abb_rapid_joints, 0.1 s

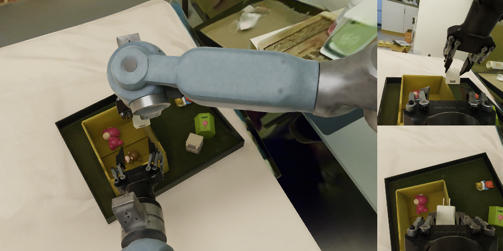R joints -152 -80 115 64 148 -24 71, 677 0 183, 40 -4 -92, -13 -99 -1, 36. L joints 47 -73 3 -104 -41 22 -31, 606 36 179, 92 -23 -31, -17 -96 22, 60. Camera 186 104 892, 49 -22 -84, -41 -91 0
T_ROB_R: MoveAbsJ [-152.2,-79.7,115.5,63.5,148.4,-23.6,70.6], vmax, fine, tool0;
T_ROB_R: g_MoveTo 36.4;
T_ROB_L: MoveAbsJ [47.2,-72.7,3.1,-104.4,-41.2,22.1,-31.3], vmax, fine, tool0;
T_ROB_L: g_MoveTo 60.2;

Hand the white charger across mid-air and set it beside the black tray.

T_ROB_R: MoveAbsJ [-151.1,-80.2,113.7,63.9,149.4,-23.3,70.0], vmax, fine, tool0;
T_ROB_R: g_MoveTo 0.0;
T_ROB_L: MoveAbsJ [46.0,-72.8,4.7,-103.4,-41.9,21.0,-32.3], vmax, fine, tool0;
T_ROB_L: g_MoveTo 59.1;
